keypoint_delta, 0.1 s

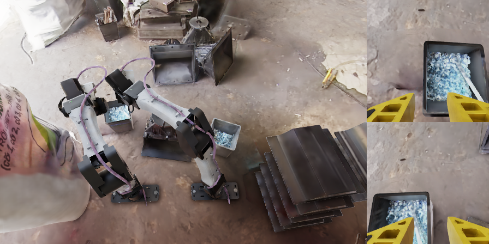R -249 701 562, -30 71 64, 95 17 26, 31. L -364 708 495, -9 81 58, 95 -10 29, 31. Camera 921, -1 86 51, 100 1 0

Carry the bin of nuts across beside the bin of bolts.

R496526499514519487514511487 L502512495517511483508513483
